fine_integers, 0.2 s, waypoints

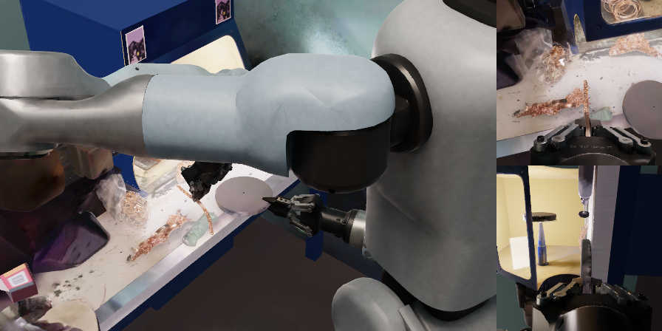R 452 -3 8, 82 58 0, 0 0 -100, 13. L 441 161 96, 41 4 -91, 10 -100 0, 7. Camera -420 566 877, 69 -41 -60, -52 -86 0
45187,-278,770,-14393,7436,-7508,1328,44130,16098,9564,-30476,-1496,-6525,746

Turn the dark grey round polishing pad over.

45180,-278,763,-14392,7434,-7531,3026,44151,16115,9542,-30478,-1498,-6541,0
